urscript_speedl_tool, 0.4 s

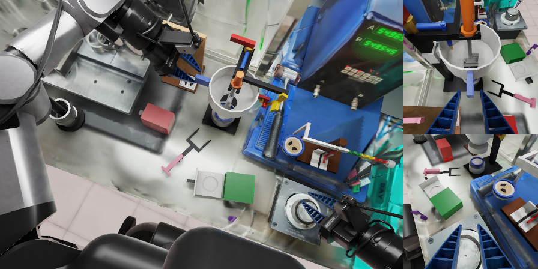R 324 709 16, -49 67 56, 75 -1 67, 26. L 18 648 337, 72 65 -27, -34 0 -94, 32. Camera 882, 6 96 26, 100 -6 0

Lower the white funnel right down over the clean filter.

speedl(in_tool([0.000, 0.000, 0.000, 0.00, 0.00, 0.00]), a=5) # right
rq_move(189) # right
speedl(in_tool([-0.001, 0.001, 0.010, 0.00, 0.00, 0.00]), a=5) # left
rq_move(173) # left
